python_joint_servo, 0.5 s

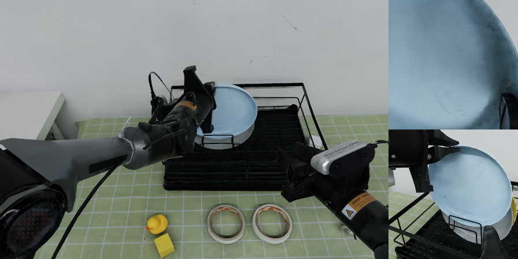R joints 31 88 -17 5 -58 1, 329 -126 257, 88 45 -18, 44 -90 -8, 30. L joints -34 116 -73 -33 -27 -87, 508 13 266, 90 -34 -26, 35 23 91, 4. Camera 23 31 669, 67 3 -74, -1 -100 -5
right.servo_j([0.542, 1.533, -0.294, 0.093, -1.009, 0.014])
right.gripper.move(0.030)
left.servo_j([-0.591, 2.019, -1.275, -0.578, -0.468, -1.510])
left.gripper.move(0.004)

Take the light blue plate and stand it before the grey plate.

left.servo_j([-0.592, 2.145, -1.224, -0.439, -0.610, -1.673])
left.gripper.move(0.000)
